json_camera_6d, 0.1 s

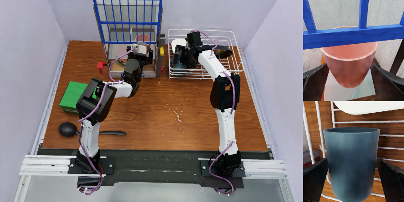R 165 -213 1123, -26 -9 96, 95 16 27, 85. L -44 -268 981, 18 -94 30, 98 18 -2, 71. Camera 934, 5 -48 -87
{"right": {"position": [0.165, -0.213, 1.123], "rotation": [0.179, -0.983, -0.041, 0.948, 0.162, 0.275], "gripper": 0.085}, "left": {"position": [-0.044, -0.268, 0.981], "rotation": [0.031, -0.301, -0.953, 0.984, 0.177, -0.024], "gripper": 0.071}}

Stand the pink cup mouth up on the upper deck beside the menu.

{"right": {"position": [0.164, -0.216, 1.122], "rotation": [0.193, -0.980, -0.051, 0.946, 0.172, 0.274], "gripper": 0.086}, "left": {"position": [-0.044, -0.266, 0.984], "rotation": [0.021, -0.317, -0.948, 0.984, 0.173, -0.036], "gripper": 0.031}}
